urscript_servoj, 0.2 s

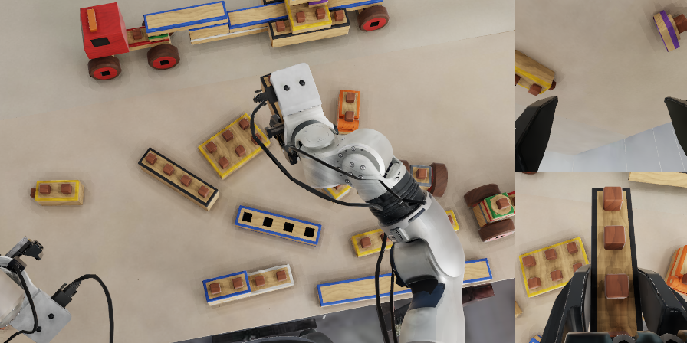R joints -75 -33 30 20 97 66 -54, 413 -60 120, 62 15 -77, 25 -97 2, 31. L joints -111 114 -110 -15 25 -32 -59, 234 328 112, 31 24 -92, -66 75 -3, 80. Camera 70 17 929, 31 -3 -95, -10 -100 0
servoj([-1.3045, -0.5715, 0.5301, 0.3567, 1.6932, 1.1450, -0.9373]) # right
rq_move(156) # right
servoj([-1.9391, 1.9831, -1.9149, -0.2636, 0.4336, -0.5546, -1.0310]) # left
rq_move(3) # left

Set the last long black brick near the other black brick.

servoj([-1.3320, -0.5089, 0.5242, 0.3315, 1.7234, 1.1421, -0.9514]) # right
rq_move(255) # right
